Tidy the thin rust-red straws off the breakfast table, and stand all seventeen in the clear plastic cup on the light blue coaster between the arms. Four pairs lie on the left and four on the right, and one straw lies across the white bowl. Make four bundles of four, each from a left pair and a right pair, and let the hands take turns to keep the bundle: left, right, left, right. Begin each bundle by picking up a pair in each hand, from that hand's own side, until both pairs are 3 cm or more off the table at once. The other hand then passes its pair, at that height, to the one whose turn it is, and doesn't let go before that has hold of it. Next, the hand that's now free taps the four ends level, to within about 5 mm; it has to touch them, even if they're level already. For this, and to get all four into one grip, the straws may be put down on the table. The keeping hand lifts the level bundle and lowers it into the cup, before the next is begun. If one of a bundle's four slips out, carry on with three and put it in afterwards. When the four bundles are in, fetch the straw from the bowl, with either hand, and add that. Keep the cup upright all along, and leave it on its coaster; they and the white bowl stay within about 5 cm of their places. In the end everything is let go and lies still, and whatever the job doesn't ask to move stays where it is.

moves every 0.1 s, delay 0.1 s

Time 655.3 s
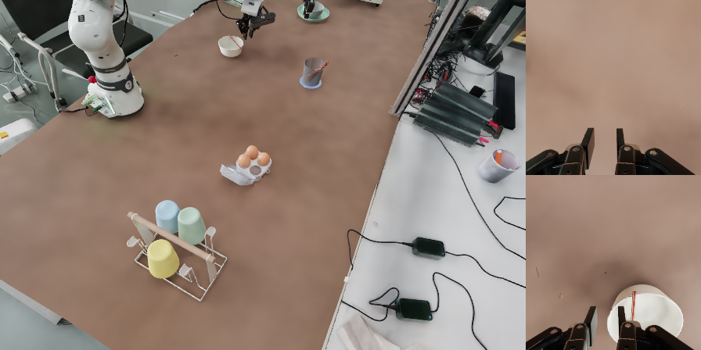C555 R493694579486596524415501447027e425565498 L565685616500600506506507400027e512552695

R464498510510503508500
R477496505507501504500
R485495502505500502500
R490494500504500500500
R491494499
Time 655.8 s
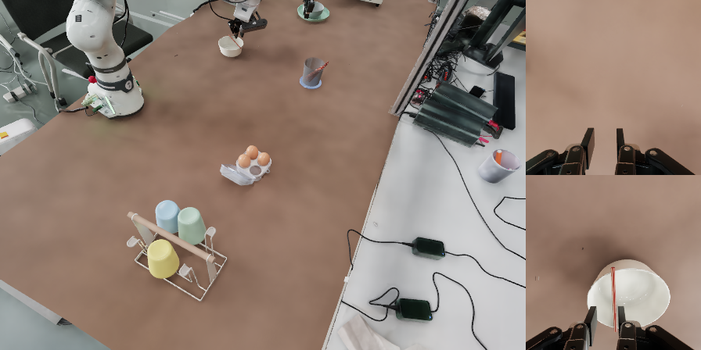C555 R485695583479592533414499450027e425564497 L565685616500600506506507400027e512552695

R491494499
R491494499
R492494498
R495494497
R497496498
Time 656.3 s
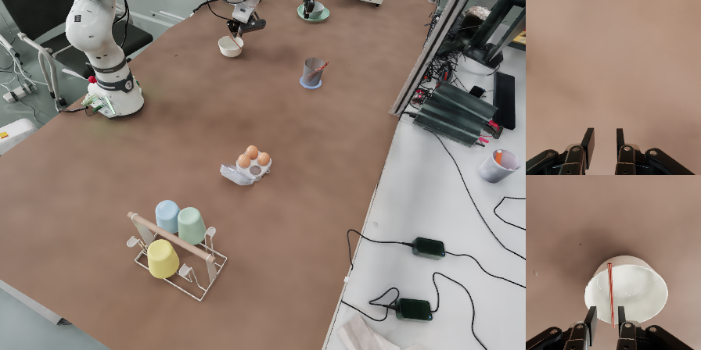C555 R483695583479591535414500450027e425564496 L565685616500600506506507400027e512552695

R499498499
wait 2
R501501502
R501501502
R501501502
R501501502
R501501502
R501501502
R501501502
R501504502
R501507503
R500515504
R500520504
